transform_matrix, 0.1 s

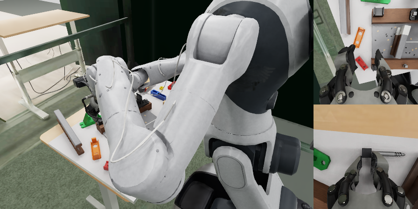R 592 17 21, 62 13 -77, 12 -99 -8, 19. L 392 286 215, 48 -13 -87, -26 -96 0, 39. Camera -114 660 698, 44 -67 -60, -83 -55 0
right matrix: 0.775 0.116 0.622 0.592 0.040 -0.990 0.134 0.017 0.631 -0.079 -0.772 0.021; gripper: 0.019
left matrix: 0.838 -0.263 0.479 0.392 -0.229 -0.965 -0.130 0.286 0.496 0.000 -0.868 0.215; gripper: 0.039

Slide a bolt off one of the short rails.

right matrix: 0.766 0.219 0.605 0.589 0.121 -0.973 0.199 0.019 0.632 -0.079 -0.771 0.026; gripper: 0.000
left matrix: 0.837 -0.262 0.480 0.392 -0.227 -0.965 -0.131 0.286 0.497 0.001 -0.868 0.216; gripper: 0.040
